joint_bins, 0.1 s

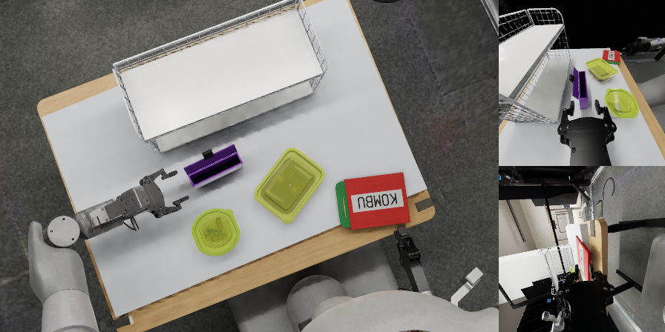R joints -51 3 -13 -69 107 -10 58, 104 -214 29, 95 -13 -29, -28 9 -96, 27. L joints -45 44 86 -43 -53 -37 -66, 393 211 120, 4 -88 -47, -100 -5 0, 52. Camera 285 88 1378, 7 -3 -100, -38 -92 0

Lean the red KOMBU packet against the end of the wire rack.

130 125 128 133 131 126 132 98 128 128 128 128 128 128 128 187
